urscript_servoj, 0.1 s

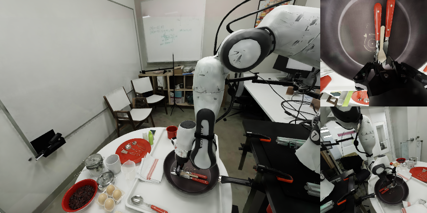R joints 0 66 -1 -115 1 189 3, 522 -17 34, 12 -2 -99, 7 100 -1, 41. Camera 400 492 712, 33 -83 -44, -94 -33 -8
servoj([-0.0063, 1.1511, -0.0182, -2.0057, 0.0090, 3.2976, 0.0446])
rq_move(136)

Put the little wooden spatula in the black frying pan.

rq_move(107)
